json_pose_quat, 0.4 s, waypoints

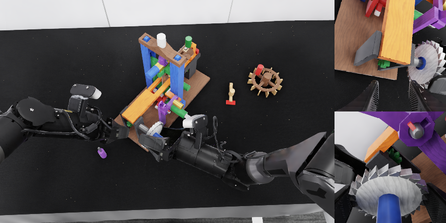R 269 34 79, 50 85 -17, 53 -45 -72, 75. L 274 115 106, 21 -62 -76, -46 -74 48, 33. Camera 2 -3 704, 47 0 -88, -4 -100 -2
{"right": {"position": [0.269, 0.034, 0.079], "rotation": [0.516, -0.759, -0.087, -0.387], "gripper": 0.075}, "left": {"position": [0.274, 0.115, 0.106], "rotation": [0.301, 0.917, -0.194, 0.178], "gripper": 0.033}}

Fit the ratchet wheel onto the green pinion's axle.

{"right": {"position": [0.277, 0.043, 0.083], "rotation": [0.517, -0.756, -0.085, -0.393], "gripper": 0.035}}
